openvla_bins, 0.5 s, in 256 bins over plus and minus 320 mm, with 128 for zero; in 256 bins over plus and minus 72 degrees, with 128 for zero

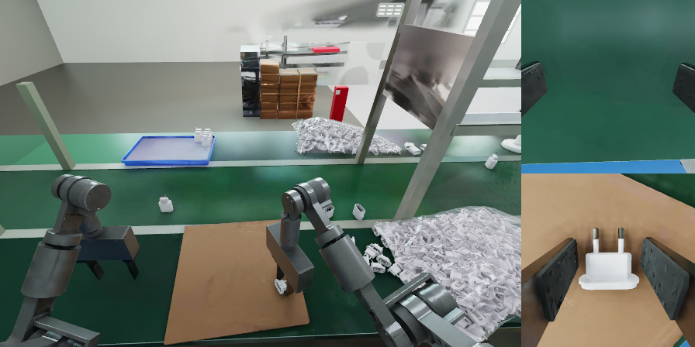R 72 323 732, 1 82 57, 44 51 -74, 46. L -415 289 718, 1 82 57, 100 -1 0, 94. Base. Camera 710, 0 -81 -58

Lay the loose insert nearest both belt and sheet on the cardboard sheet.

128 123 125 129 128 128 125 128 128 128 128 128 128 254 128 128 128
